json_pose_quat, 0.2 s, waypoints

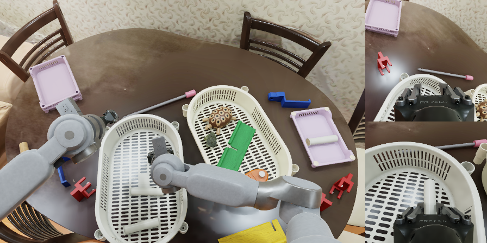R 554 -86 39, 62 -4 -78, -6 -100 1, 26. L 608 45 248, 61 -24 -76, 12 -92 38, 39. Camera 66 -25 1026, 50 -16 -85, -30 -95 0
{"right": {"position": [0.554, -0.086, 0.039], "rotation": [0.013, 0.944, -0.027, 0.329], "gripper": 0.026}, "left": {"position": [0.608, 0.045, 0.248], "rotation": [0.167, 0.930, 0.120, 0.304], "gripper": 0.039}}

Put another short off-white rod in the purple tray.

{"right": {"position": [0.555, -0.099, 0.088], "rotation": [0.009, 0.942, -0.026, 0.334], "gripper": 0.000}, "left": {"position": [0.608, 0.044, 0.247], "rotation": [0.168, 0.930, 0.120, 0.303], "gripper": 0.040}}
